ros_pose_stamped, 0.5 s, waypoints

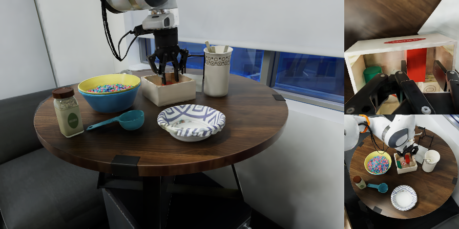R 672 36 47, 6 -3 -100, 92 -39 7, 43. Camera 152 -479 258, 65 64 -42, 69 -72 -3
pose: {position: {x: 0.6719, y: 0.0360, z: 0.0474}, orientation: {x: 0.834, y: 0.551, z: 0.018, w: 0.031}}
gripper: {position: 0.0427}

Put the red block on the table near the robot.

pose: {position: {x: 0.6696, y: 0.0368, z: 0.0324}, orientation: {x: 0.827, y: 0.561, z: 0.021, w: 0.034}}
gripper: {position: 0.0432}
